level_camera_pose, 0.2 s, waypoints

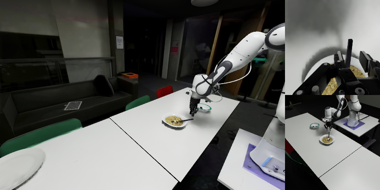R 438 505 838, -1 100 0, -5 0 -100, 36. Camera 609, 1 38 93, 100 -3 0
R610626460499600500495500400036

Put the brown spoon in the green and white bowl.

R608632460499600500495500400036
